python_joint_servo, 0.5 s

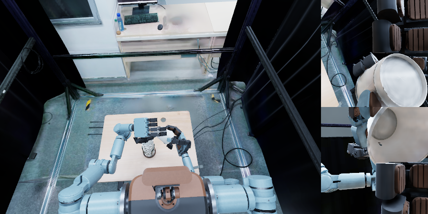R joints 114 -93 3 92 -61 -80 9, 364 -24 467, -5 92 40, -86 -24 45, 70, tips -75 -66 114, -92 -148 119, -68 -160 116, -14 -82 61, 5 -92 53. L joints -128 -99 -87 44 -117 -105 -55, 371 18 496, 26 -68 -69, 0 -71 70, 54, tips -68 72 108, -83 141 115, -58 148 113, -12 82 61, 8 92 53. Camera -102 13 1444, 57 -1 -82, -5 -100 -2
right.servo_j([1.997, -1.624, 0.048, 1.614, -1.070, -1.401, 0.150])
right.gripper.move(0.070)
right.move_thumb(-0.075, -0.066, 0.114)
right.move_index(-0.092, -0.148, 0.119)
right.move_middle(-0.068, -0.160, 0.116)
right.move_ring(-0.014, -0.082, 0.061)
right.move_little(0.005, -0.092, 0.053)
left.servo_j([-2.241, -1.720, -1.515, 0.773, -2.045, -1.838, -0.963])
left.gripper.move(0.054)
left.move_thumb(-0.068, 0.072, 0.108)
left.move_index(-0.083, 0.141, 0.115)
left.move_middle(-0.058, 0.148, 0.113)
left.move_ring(-0.012, 0.082, 0.061)
left.move_little(0.008, 0.092, 0.053)

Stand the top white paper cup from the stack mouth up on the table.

right.gripper.move(0.058)
right.move_thumb(-0.075, -0.065, 0.114)
right.move_middle(-0.069, -0.160, 0.116)
right.move_ring(-0.014, -0.082, 0.062)
left.gripper.move(0.041)
left.move_thumb(-0.069, 0.072, 0.108)
left.move_index(-0.084, 0.142, 0.115)
